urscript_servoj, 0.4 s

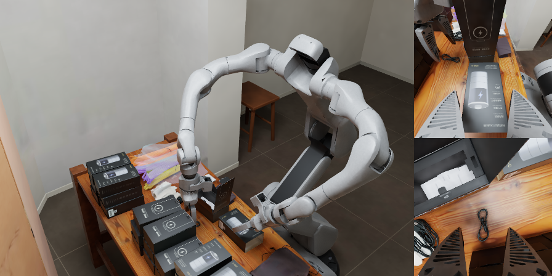R joints 33 -22 -118 -71 -10 19 57, 518 -79 58, 1 0 -100, 29 96 0, 97. L joints -48 66 149 -109 -43 -8 -24, 363 110 96, 2 -66 -75, -100 -4 0, 113. Base. Head 0 49. Camera 1180 1017 1353, -47 -68 -56, -83 56 0
servoj([0.5726, -0.3805, -2.0547, -1.2434, -0.1676, 0.3320, 0.9892]) # right
rq_move(49) # right
servoj([-0.8315, 1.1575, 2.6086, -1.8938, -0.7581, -0.1379, -0.4154]) # left
rq_move(14) # left
set_base([0.000, 0.000, 0.0000])
set_head([0.0000, 0.8582])

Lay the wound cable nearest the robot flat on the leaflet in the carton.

servoj([0.5475, -0.3704, -2.0514, -1.2196, -0.1763, 0.3396, 0.9824]) # right
rq_move(12) # left
set_base([0.000, 0.000, 0.0006])
